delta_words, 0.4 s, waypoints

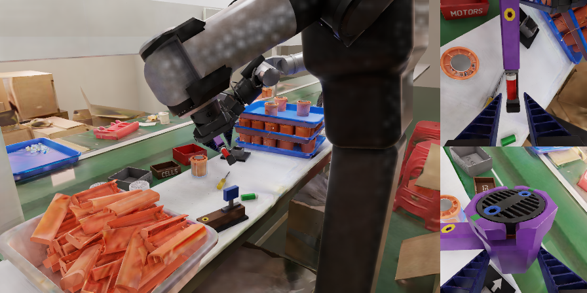R -39 325 1095, -73 68 -10, -37 -26 89, 68. L 8 325 902, 29 80 52, 86 -45 22, 37. Camera 439, 0 34 94, 100 1 0

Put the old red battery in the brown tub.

R right 0 tipaway 0 close 42 L right 4 down 15 away 10 tipaway 0 open 1
